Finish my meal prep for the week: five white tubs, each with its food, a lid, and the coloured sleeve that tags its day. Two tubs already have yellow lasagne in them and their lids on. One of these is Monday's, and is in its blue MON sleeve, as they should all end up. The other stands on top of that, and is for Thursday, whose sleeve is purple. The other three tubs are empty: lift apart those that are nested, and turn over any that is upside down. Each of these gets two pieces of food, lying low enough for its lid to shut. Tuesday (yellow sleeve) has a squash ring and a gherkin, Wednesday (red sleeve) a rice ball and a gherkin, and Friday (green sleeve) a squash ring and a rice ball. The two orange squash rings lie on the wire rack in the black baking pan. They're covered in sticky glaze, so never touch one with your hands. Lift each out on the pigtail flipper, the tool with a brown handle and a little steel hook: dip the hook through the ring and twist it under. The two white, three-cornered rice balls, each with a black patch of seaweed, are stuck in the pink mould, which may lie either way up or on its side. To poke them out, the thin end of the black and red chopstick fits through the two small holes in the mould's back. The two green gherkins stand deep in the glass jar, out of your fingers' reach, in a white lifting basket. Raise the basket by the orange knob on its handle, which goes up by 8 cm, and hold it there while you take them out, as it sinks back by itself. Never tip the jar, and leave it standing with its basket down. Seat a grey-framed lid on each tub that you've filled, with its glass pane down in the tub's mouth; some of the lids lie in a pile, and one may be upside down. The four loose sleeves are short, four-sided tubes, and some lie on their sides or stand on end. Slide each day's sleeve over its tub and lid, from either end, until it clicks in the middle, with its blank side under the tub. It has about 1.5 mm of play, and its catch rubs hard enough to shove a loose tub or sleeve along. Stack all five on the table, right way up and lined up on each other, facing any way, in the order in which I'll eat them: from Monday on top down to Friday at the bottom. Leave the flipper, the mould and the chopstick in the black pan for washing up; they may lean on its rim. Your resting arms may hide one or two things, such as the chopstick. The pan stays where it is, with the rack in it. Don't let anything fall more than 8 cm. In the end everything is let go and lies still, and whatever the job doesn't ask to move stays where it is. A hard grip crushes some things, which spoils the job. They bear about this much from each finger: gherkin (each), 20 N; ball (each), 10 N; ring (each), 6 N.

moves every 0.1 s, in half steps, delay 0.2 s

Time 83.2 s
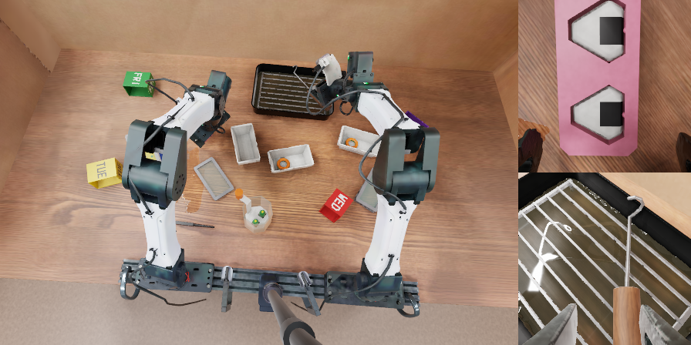C569 R548695394456567559580499560039 L461710365475594524565499576087

L491530491
L491536491
L491532487494500503500
L490526485494500503500
L490520485
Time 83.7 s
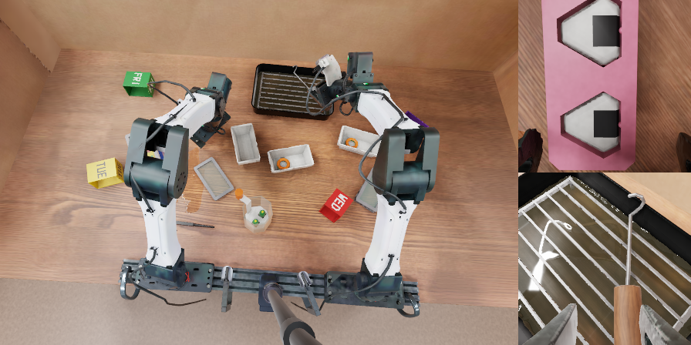C569 R548696394456568559580499560039 L461712366475594524565499576087

L491518487
L491518487
L493512489
L495508494
L498504498
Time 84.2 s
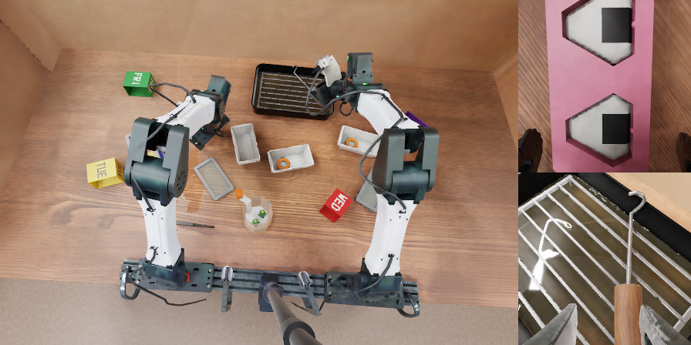C569 R548696394456568559580499560039 L460714364474594522565500576087

hold
hold
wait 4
L500500500500500500460
L500500500500500500460
L500500500500500500460
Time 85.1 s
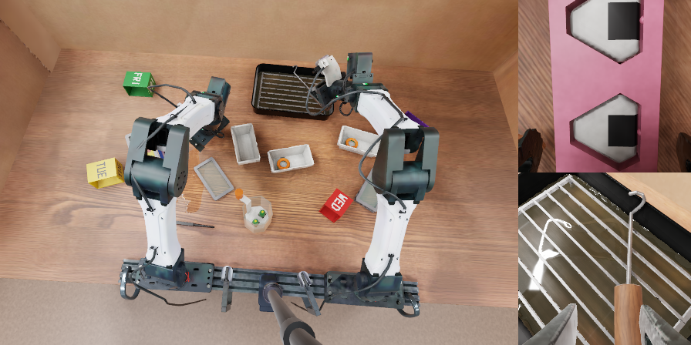C569 R548696394456568559580499560039 L460715364474594522565501576066

L500500500500500500460
L500500500500500500460
L500500500500500500460
R505474485493504507500
R509448469485510512500
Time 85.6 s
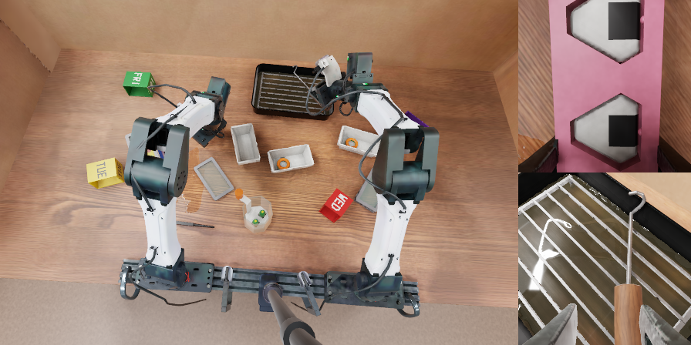C569 R548696394456568559580499560039 L460715364474594522565501576052

R506430459480518518500 L500484504
R504404463482524524500 L501468508
R501386466483528528500 L507442509508510499490
R500386464481530530500 L514416515518520500490
R498394462481530532500 L519404512528530499490
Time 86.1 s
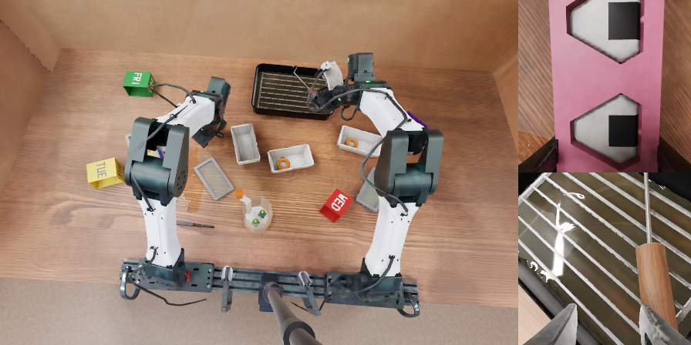C569 R548695384456577547584517551039 L460714363473594520566503575052

R496400460479530532500 L523394512538536500490
R494402458477530532500 L527394509540542500490
R494402458477530532500 L530404503539544504490
R494402458479530532500 L530412499537546504490
R494402456479532532500 L532414497535546505490
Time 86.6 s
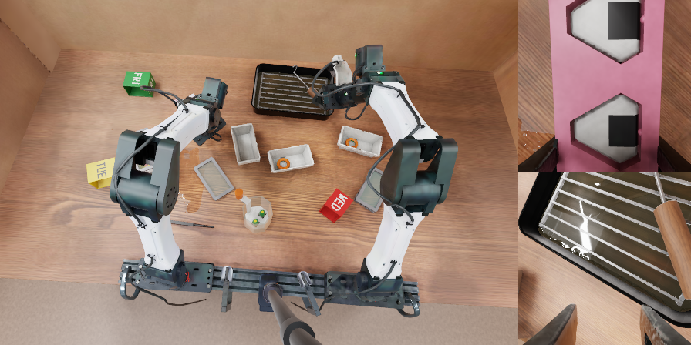C569 R548686375453580537588539528039 L462705364480589541579491560052

R494402456479532532500 L534412499535546505490
R493404454479530532500 L538410500537548504490
R493404454477530532500 L538412498537548504490
R491406453477530532500 L538412496537548504490
R491406455477530532500 L540414496536548502490
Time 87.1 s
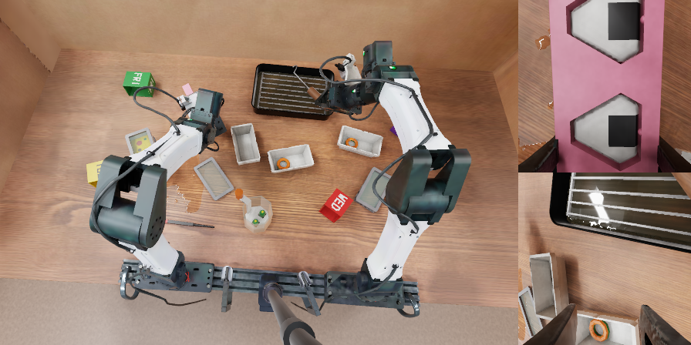C569 R547677365447580528583555500039 L465696363490578561592484535052

R491408453477530532500 L544414494538550502490
R491410453477530530500 L547418491538550502490
R491410451477530530500 L549420489538550502490
R491410451477530530500 L551422489538550502490
R491412451477532532500 L553424489538550502490
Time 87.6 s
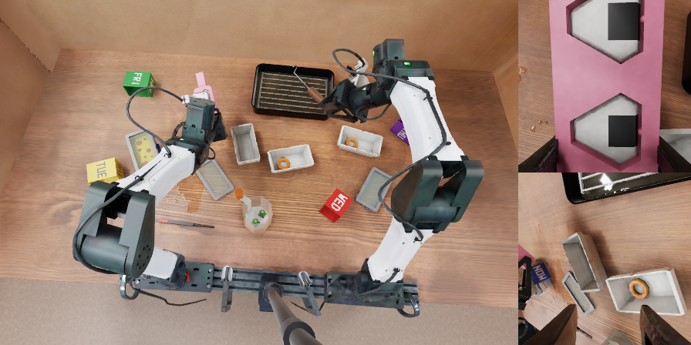C569 R546668355440577520572564472039 L470688362507564576598483506052

R491412449475532533500 L557426486538550502490
R490416445473530533500 L561430484538552500490
R488422443471530531500 L562434480538552500490
R488426445471530531500 L564436478540552500490
R488428441469530531500 L566440477540552500490
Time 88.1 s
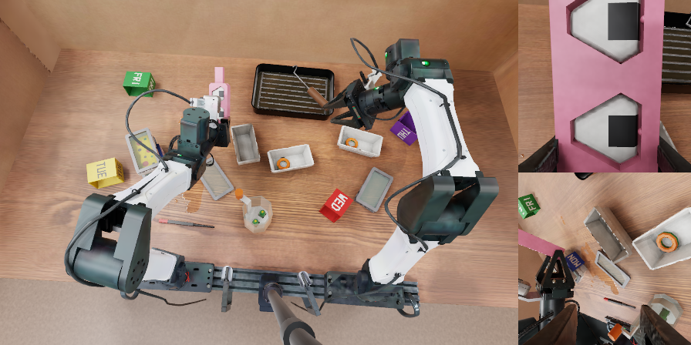C569 R545658346432571517554565446039 L478683360528549582596487475052

R490430439469530533500 L566442475540552500490
R488436437467530533500 L566450473538552502490
R485440435465530534500 L568462473536552502490
R468456441467526529500 L567474471534554503490
R450470447469524527500 L567480469533554505490
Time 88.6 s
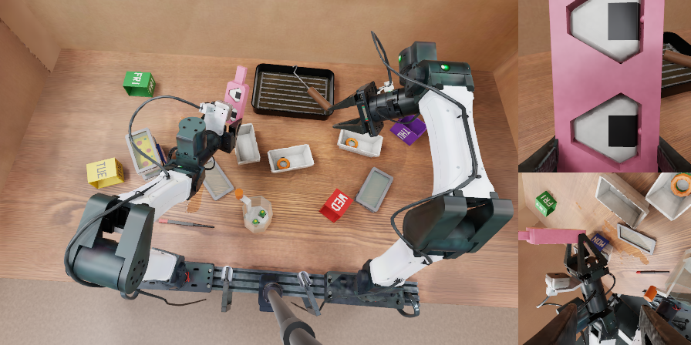C569 R544648337424563516532558425039 L487678357550530581586497449052

R460480462478516520500 L567480467533554505490
R471484467483510516500 L565474467534554503490
R484486478491506511500 L567474465536554502490
R488486481495502509500 L566476461536554502490
R488484481499500508500 L564476461536554502490
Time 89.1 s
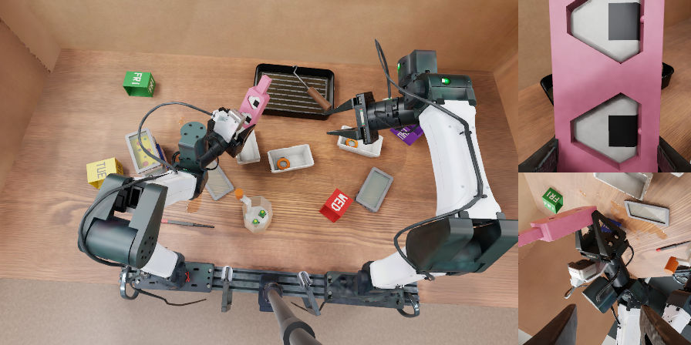C569 R540646332421558517519550415039 L497678354570517569568511428052

R488484481501498508500 L565474463536554502490
R490488483 L563468466538554502490
R493490489 L565458469542556500490
R495498494 L554450479536544498490
L552452477532542499490
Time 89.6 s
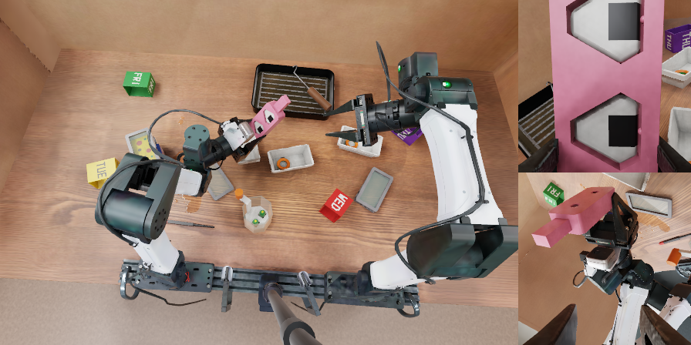C569 R539644330419556517517551415039 L505681350586510550547526415052

L550454475532540499490
L550456477532538497490
L540458480526530497490
L534460482524528496490
L535458484524528496490
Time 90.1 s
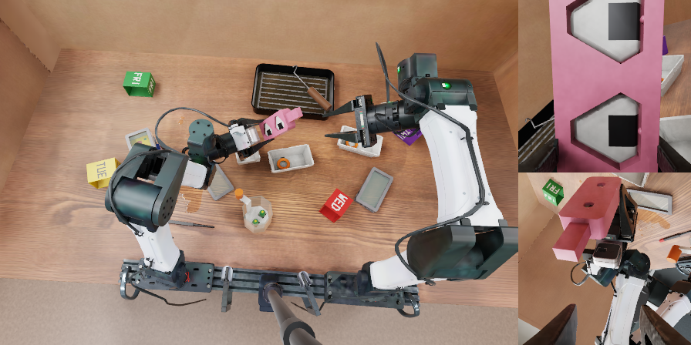C569 R539644330418555516517550415039 L511680347593506536531537412052

L537462484524528496490
L536462482524528498490
L536462482524528498490
L531462485522524496490
L525464487516520496490
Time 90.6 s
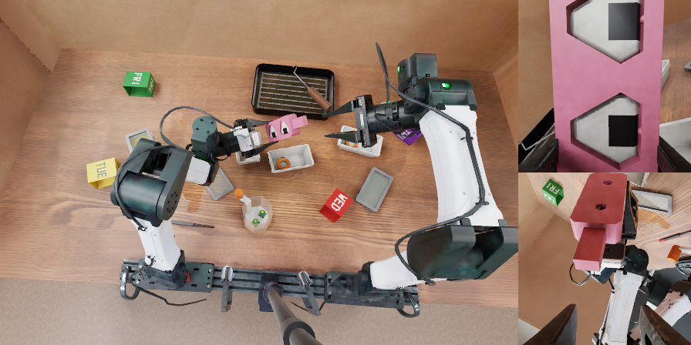C569 R539644330418555516517550415039 L515679346596503526522544413052

L519466490512516497490
L519464492512514497490
L517464492512512495490
L518464494512512495490
L514470495508508495490
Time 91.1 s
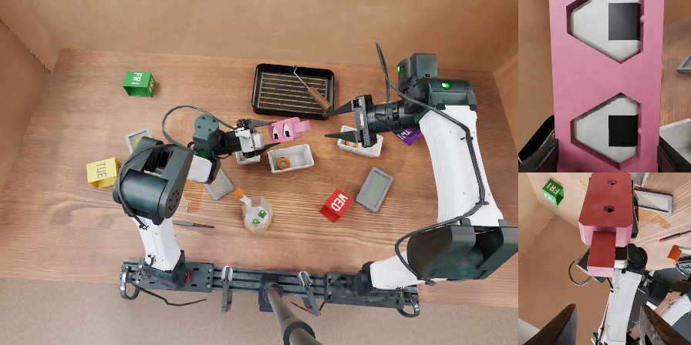C569 R539644330418555516517550415039 L516678345598503522518547413052

L508478495506506497490
L504486496
L502486500
L500488500
L500490500
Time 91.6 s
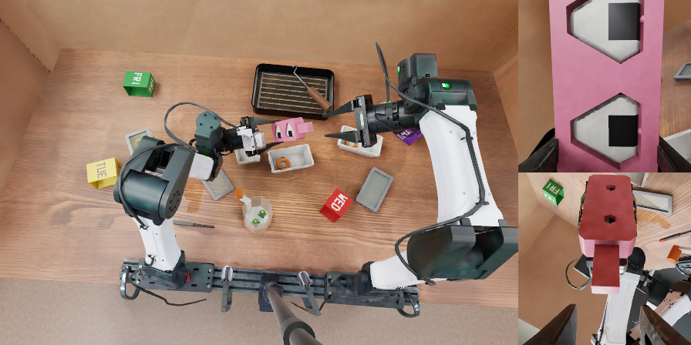C569 R539644330418555516517550415039 L518676344598501518515549414052

L500492500
L500492500
L500492500
L498492500
L500494500
L500498502
hold
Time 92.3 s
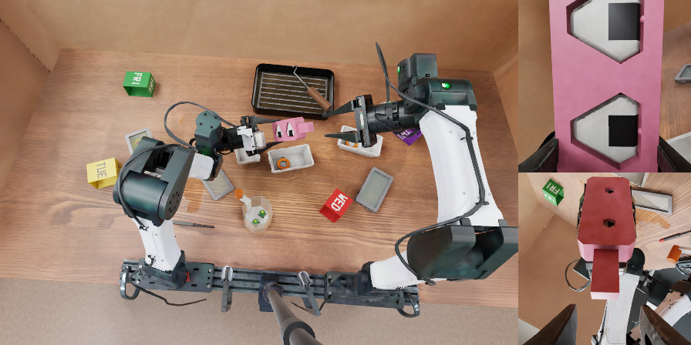C569 R539644330418555516517550415039 L518674344598500517515550415052

hold
R482510504500502498500
R467516507
R462520504496504498500
R470518503492506499500
R478518502492506499500
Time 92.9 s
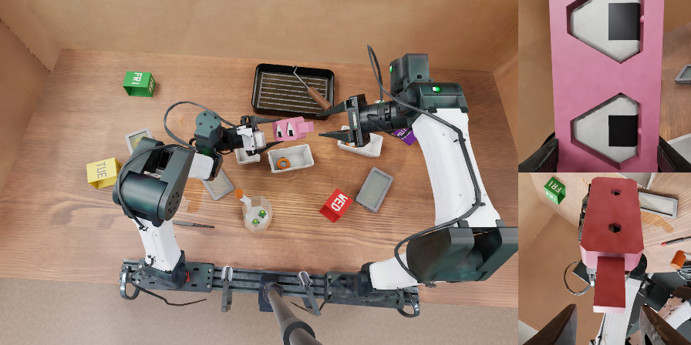C569 R534646332418555517518553418039 L518674344598500517515550415052

R482516502492506499500
R486514501494506499500
R490510503496504498500
R490508503
R490508503
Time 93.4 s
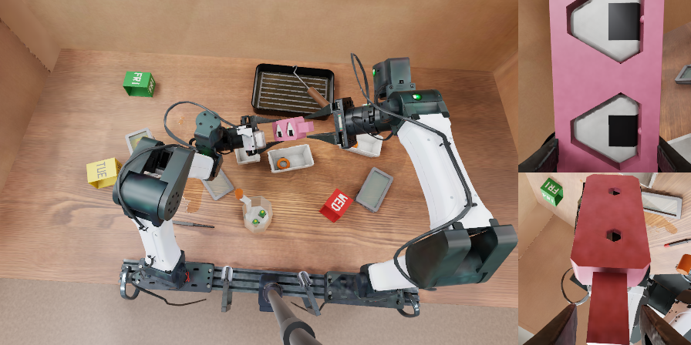C569 R529649332419555517517551416039 L518674344598500517515550415052

R490510503
R494508503
R498504502
hold
hold
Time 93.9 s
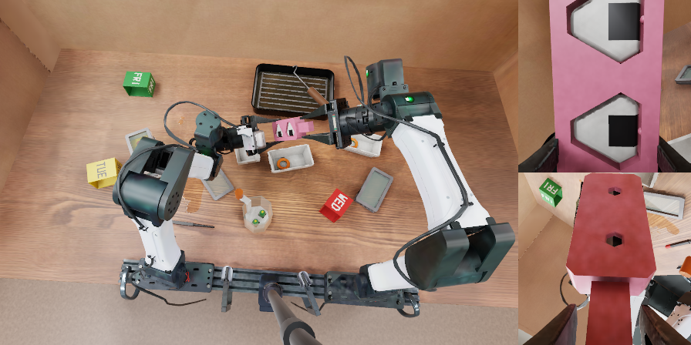C569 R527650333419556517517551416039 L518674344598500517515550415052

hold
hold
R502500502500502500461
R502500502500502500461
R502500500498502500479
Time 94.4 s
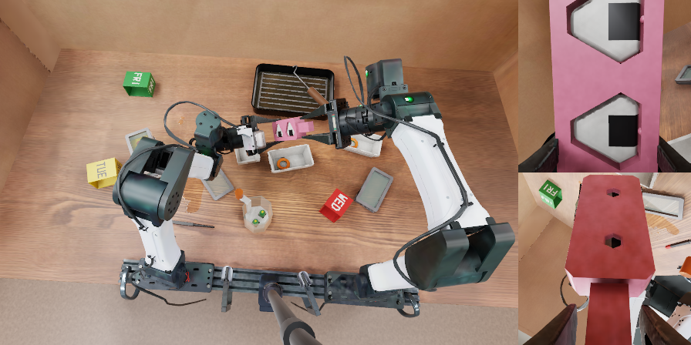C569 R527650333419556518517551415022 L518674344598500517515550415052

R502500500498500500479
R502500500500500500479
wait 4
L500502500498500500520
L500502500500500500520
L469502495500500500517
L439506488
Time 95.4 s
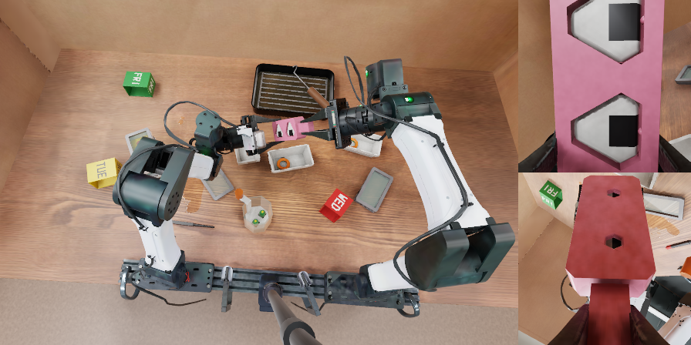C569 R528651333420557518517550415022 L518674344598500517515550415070

R496496498 L416508480
R496496498 L431510477
R498496498 L444512465484500502500
R498496500 L450516461472496501500
R496496498 L460514464474496501500
